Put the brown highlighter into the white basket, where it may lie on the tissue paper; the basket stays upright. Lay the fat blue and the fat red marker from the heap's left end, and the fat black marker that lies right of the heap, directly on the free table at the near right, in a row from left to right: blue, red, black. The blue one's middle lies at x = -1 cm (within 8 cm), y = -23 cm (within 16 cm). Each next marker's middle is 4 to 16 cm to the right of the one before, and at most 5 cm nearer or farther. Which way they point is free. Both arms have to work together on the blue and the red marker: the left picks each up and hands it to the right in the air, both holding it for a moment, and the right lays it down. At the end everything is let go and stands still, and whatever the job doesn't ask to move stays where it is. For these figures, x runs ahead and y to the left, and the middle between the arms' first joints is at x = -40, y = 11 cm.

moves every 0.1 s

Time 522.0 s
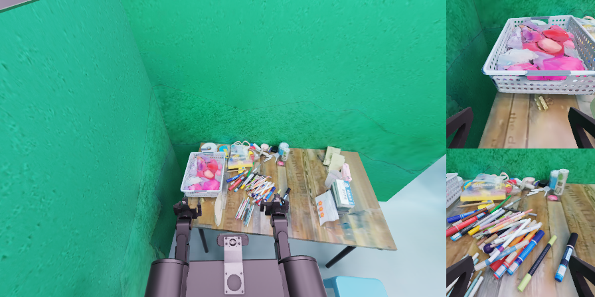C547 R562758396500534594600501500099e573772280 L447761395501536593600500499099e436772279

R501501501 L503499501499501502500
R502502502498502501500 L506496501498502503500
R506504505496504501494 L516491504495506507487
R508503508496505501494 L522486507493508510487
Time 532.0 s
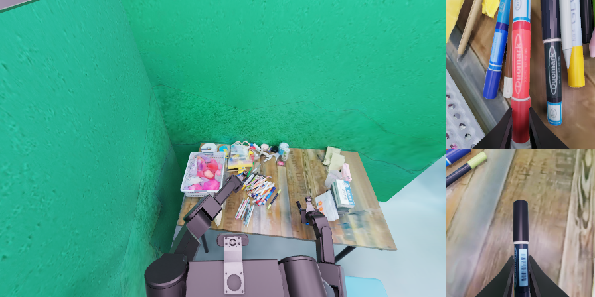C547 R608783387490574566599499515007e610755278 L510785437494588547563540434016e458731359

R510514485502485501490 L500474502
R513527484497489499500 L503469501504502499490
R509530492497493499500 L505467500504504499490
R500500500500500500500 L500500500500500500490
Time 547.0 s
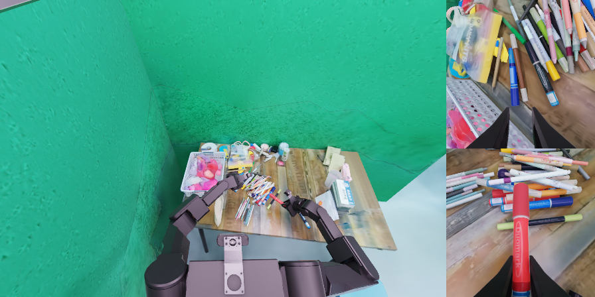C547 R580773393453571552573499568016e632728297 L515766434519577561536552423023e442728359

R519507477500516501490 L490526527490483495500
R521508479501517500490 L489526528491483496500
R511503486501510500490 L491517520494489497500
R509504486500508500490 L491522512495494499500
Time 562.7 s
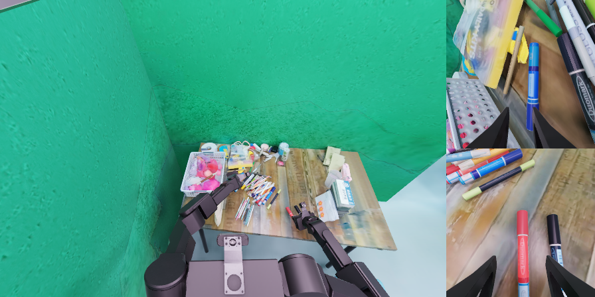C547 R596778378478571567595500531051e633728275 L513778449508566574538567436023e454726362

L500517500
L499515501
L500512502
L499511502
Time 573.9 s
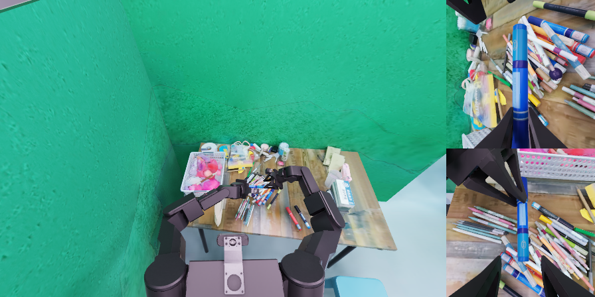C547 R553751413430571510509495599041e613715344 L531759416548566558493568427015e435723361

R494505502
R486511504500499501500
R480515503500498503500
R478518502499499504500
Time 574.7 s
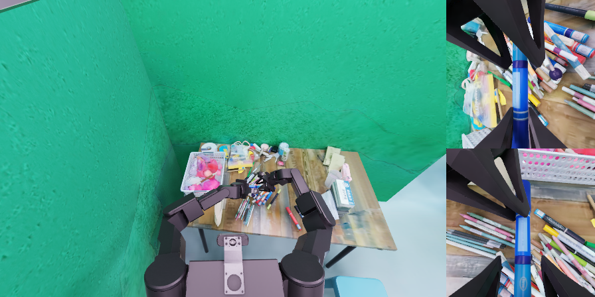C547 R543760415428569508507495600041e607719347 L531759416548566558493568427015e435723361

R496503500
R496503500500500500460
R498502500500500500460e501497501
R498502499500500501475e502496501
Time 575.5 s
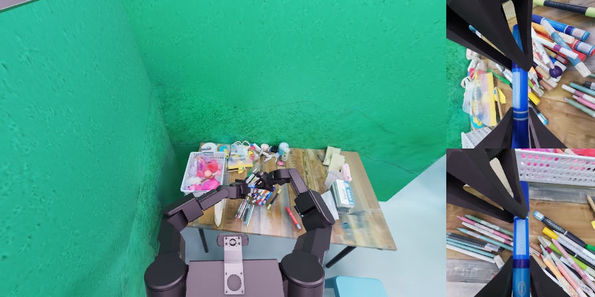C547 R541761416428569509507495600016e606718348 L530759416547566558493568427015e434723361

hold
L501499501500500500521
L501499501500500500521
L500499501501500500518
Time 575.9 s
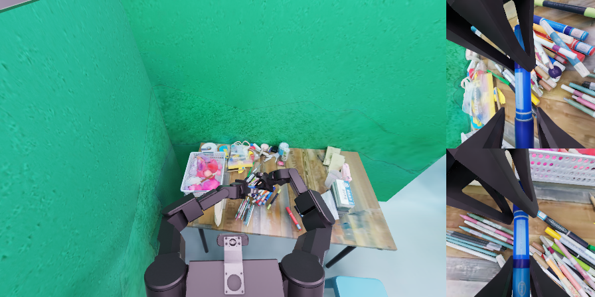C547 R541761415428569507505495600015e606718348 L530759416547567557493568427033e435723361

R501499502
R502499502
R502500501
hold
R509500500
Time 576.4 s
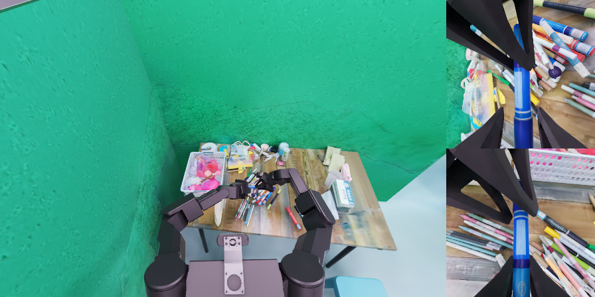C547 R541761415428569507506495600015e607718347 L530759416548567557493568427034e435723361

R515500499 L499498500
R528503496500504500490 L498498499
R536503494500508500490 L497497498
R534507490499507500490e525496479 L497496497
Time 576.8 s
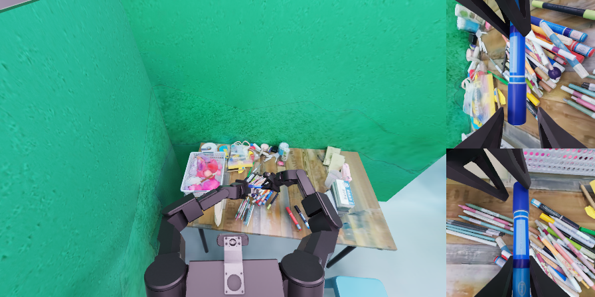C547 R552760414429569513512494599015e613717342 L530759416548566557493568427034e434723361

R524513481498511500490e528502469 L496495497
R518516475498516499490 L493494497
R515521464498515500490 L489493496
R512517466498516501490 L489492496
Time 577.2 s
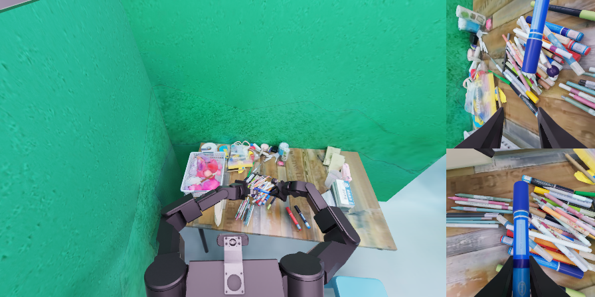C547 R562767407435570530538496592015e624719326 L529757414548566558492569428034e432722361

R508509471499516501490 L489491496
R507507471500515501490 L489491495
R509511470499516501490 L487491495
R510511470499516501490 L486491495
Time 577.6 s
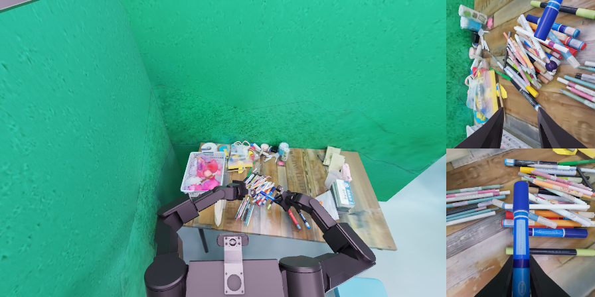C547 R569771398446570546562497578015e632721310 L525754412548566558492569428034e429722360

R509511471499516501490 L484492496499499499508
R509510472499517501490 L483492496499499499508
R509511471498517501490 L481492496500500500509
R509511471498516501490 L481492495500500499506
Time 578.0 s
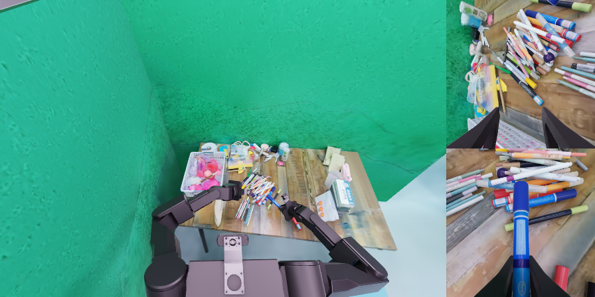C547 R575775389461571559582498557015e635722297 L520752410548567557492568427045e423721358

R510512472499516501490 L481492496500499499508
R511513472499517501490e499510469 L482492495500499499506
R508519475499514501490e496514474 L485493495500500499511
R502521482499510502490 L487495496499500499509
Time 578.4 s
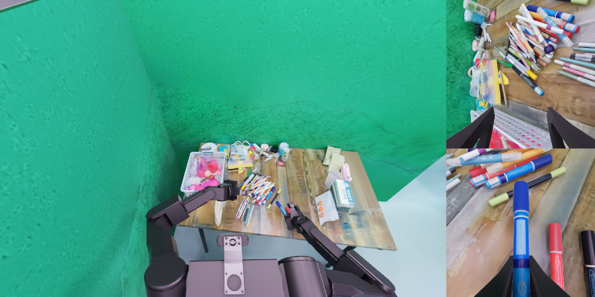C547 R582781380476571566593498536015e636723287 L514750409548566558492569428056e418720356

R497522487499507502490 L489496497499500500505
R496513492500504502490 L492497498
R496513495 L493497499
R497513499 L493496499
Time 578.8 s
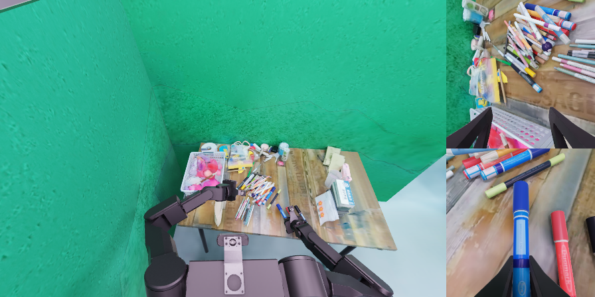C547 R582785378478570568595499532015e634726285 L512749408548567557492568427058e416720356

R497517498 L493496499
R498517497 L493496500
R498517496 L494497500
R498514496 L494497500
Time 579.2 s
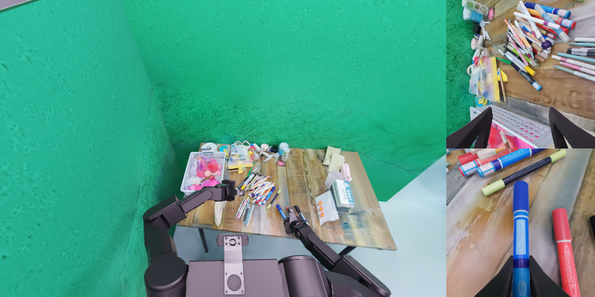C547 R582788378478570568595499532015e633728285 L511749408548567557492568427058e415719355

R497515496 L495496500
R496515496 L495497499
R496516496 L495496500
R497513497 L495497500
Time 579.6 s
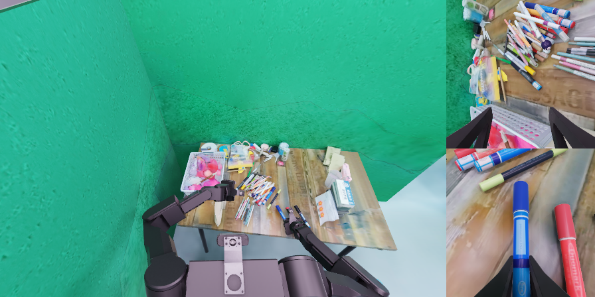C547 R582790378478570568595499532015e633729285 L511749408548567557492568427058e415719355

R498510497 L496497500
R497508497 L496497500
R496507497 L495497501
R497507497 L497499501
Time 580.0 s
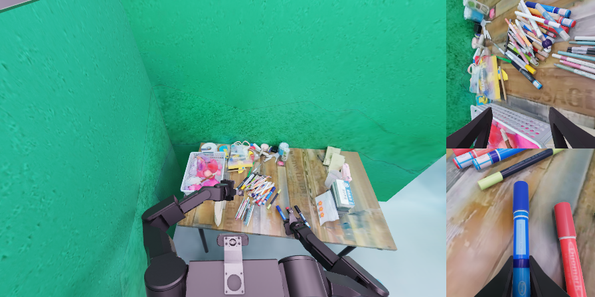C547 R582791378478570568595499531015e633729285 L510748408548566557492568427058e414719355

R496507497 L499500500
R497506497
R499505497
R500503498
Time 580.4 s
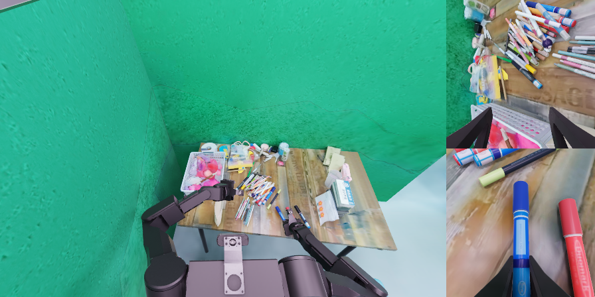C547 R582792377478571567595499531015e632730285 L510748408548566557492568427058e414719355

hold
hold
hold
R500500500500500500537
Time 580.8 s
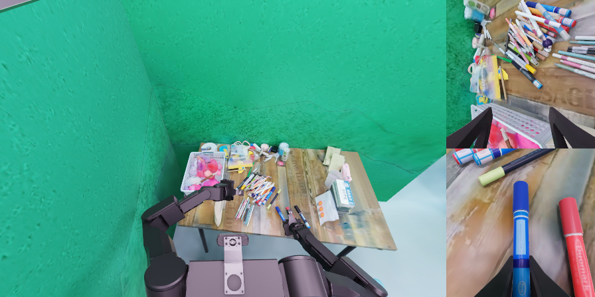C547 R582792377478571567595499531019e632730285 L510748408548566557492568427058e414719355

R500500500500500500537
R500500500500500500529
R500500500500500500509
hold
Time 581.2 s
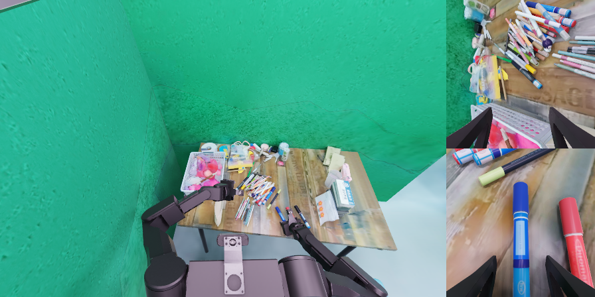C547 R582792377478571567595500531051e632730285 L510748408548566557492568427058e414719355

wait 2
R500497499
R501495498
R502484496
R503474494
R505453492
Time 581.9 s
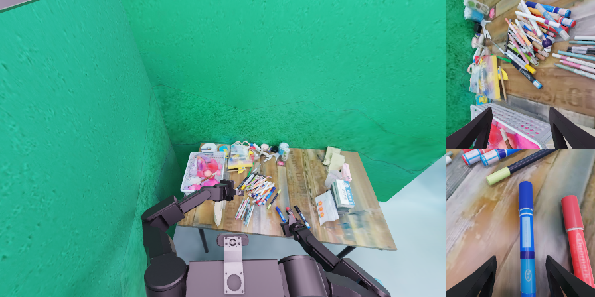C547 R581788374478572566595501531051e634727283 L510748408548566557492568427058e414719355

R508440490
R503445492503498499500
R500458494502498500500
R498479496
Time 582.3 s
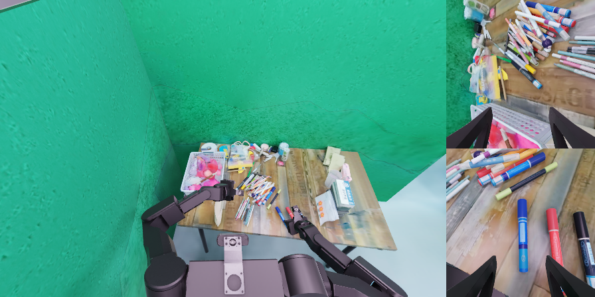C547 R583772371478571566595501531051e639717281 L510748408548566557492568427058e414719355

R501489500
R502493501
R502494502
R502494501
R502494501
R502494501
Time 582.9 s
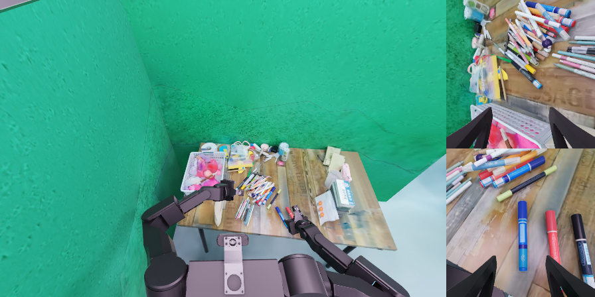C547 R583771371478571567595500531051e639715281 L510748408548566557492568427058e414719355

R501497501
hold
hold
hold
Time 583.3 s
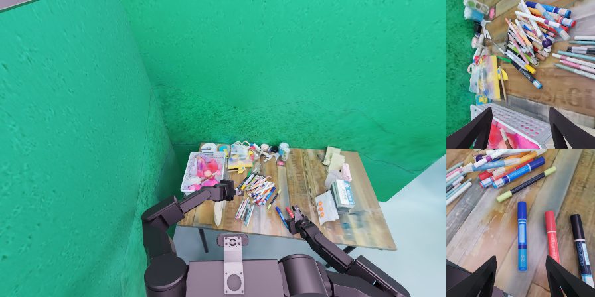C547 R583770371478571567595500531051e640715281 L510748408548566557492568427058e414719355

hold
hold
hold
hold
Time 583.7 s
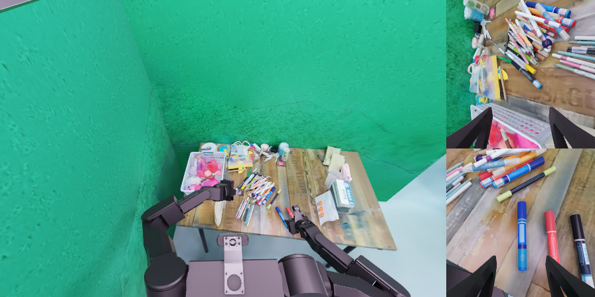C547 R583770371478571567595500531051e640715281 L510748408548566557492568427058e414719355

hold
hold
hold
hold
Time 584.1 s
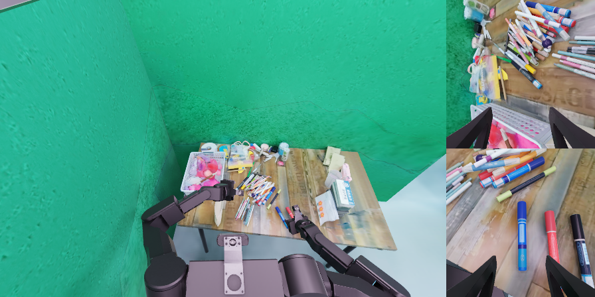C547 R583770371478571567595500531051e640715281 L510748408548566557492568427058e414719355

done
